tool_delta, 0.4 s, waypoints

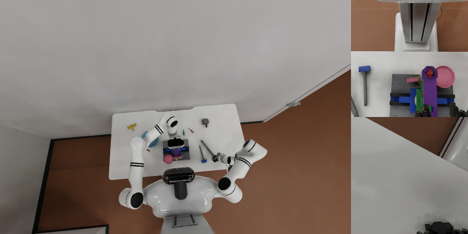R 321 1368 156, -14 97 19, -82 -1 -58, 26. L -18 1124 216, 5 97 -23, -99 3 -12, 37. Camera 1396, -1 93 36, 100 1 0

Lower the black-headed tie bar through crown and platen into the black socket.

R428531410482494537474 L440587497547490470501
